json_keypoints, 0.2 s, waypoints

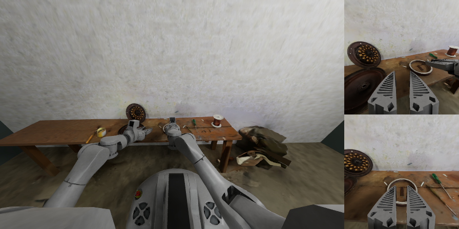R 522 29 102, 89 5 -45, 6 -100 0, 37. L 464 212 125, 88 -26 -41, -29 -96 -1, 49. Base. Camera -126 22 594, 86 0 -50, 0 -100 -1
{"right": {"points": [414.7, 22.6, 155.8, 520.0, 57.4, 101.9, 523.3, 0.8, 101.8]}, "left": {"points": [358.5, 243.2, 173.3, 453.6, 178.6, 124.4, 473.7, 245.0, 124.9]}, "base": [0.0, 0.0, 0.000]}

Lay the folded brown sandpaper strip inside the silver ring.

{"right": {"points": [414.1, 22.0, 156.0, 519.4, 57.4, 102.2, 522.9, -0.8, 102.2]}, "left": {"points": [358.7, 243.2, 173.3, 453.6, 178.4, 124.3, 473.8, 245.1, 124.7]}, "base": [-0.2, 0.0, 0.000]}
